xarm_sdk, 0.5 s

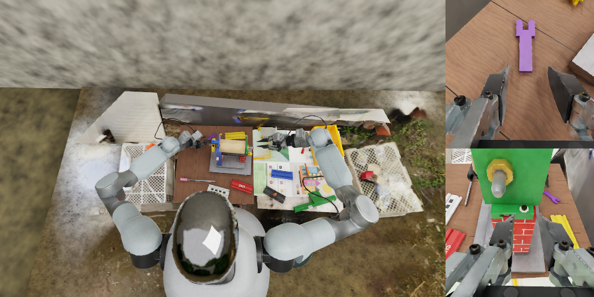R 475 -205 236, 7 86 -50, 100 -7 2, 23. L 577 90 22, 42 -56 -72, -81 -59 -1, 37. Camera 63 -34 1337, 33 1 -94, 3 -100 0
right.set_servo_cartesian([474.7, -205.1, 235.6, 178.2, -60.2, 87.3])
right.set_gripper_position(212)
left.set_servo_cartesian([576.7, 90.2, 22.3, -179.4, -44.1, -54.1])
left.set_gripper_position(341)

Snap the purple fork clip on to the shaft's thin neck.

right.set_servo_cartesian([474.6, -205.1, 235.5, 178.3, -60.1, 87.2])
right.set_gripper_position(218)
left.set_servo_cartesian([583.5, 82.9, 11.5, -179.3, -44.1, -54.0])
left.set_gripper_position(293)
